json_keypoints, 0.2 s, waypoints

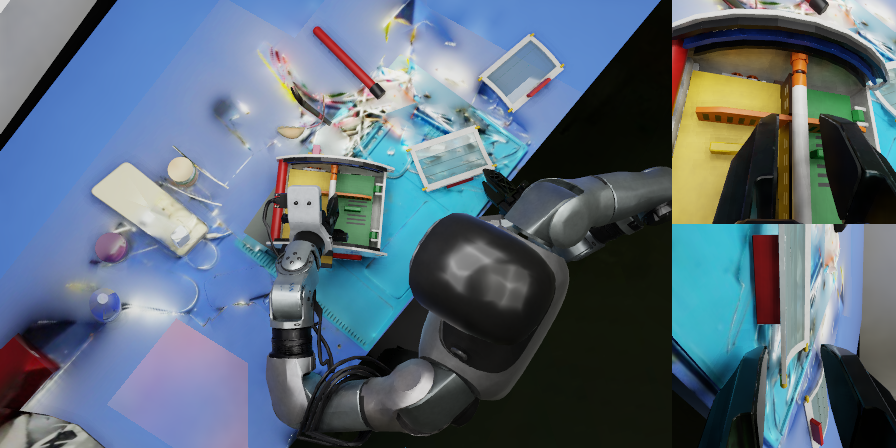R 69 -233 33, 85 -32 -43, 34 -30 89, 28. L 274 -41 97, 22 -78 -59, -86 -44 27, 22. Camera 130 154 1206, 10 -15 -98, -84 -55 0
{"right": {"points": [-32.4, -194.2, 84.4, 61.1, -225.3, 11.7, 77.3, -239.8, 54.7]}, "left": {"points": [248.4, 52.6, 167.9, 256.5, -50.1, 102.9, 292.4, -31.7, 91.8]}}

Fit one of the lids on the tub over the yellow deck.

{"right": {"points": [-27.0, -197.8, 80.2, 66.4, -229.8, 8.0, 82.4, -243.4, 50.0]}, "left": {"points": [248.3, 52.5, 168.0, 256.0, -50.4, 103.1, 293.1, -31.4, 91.7]}}
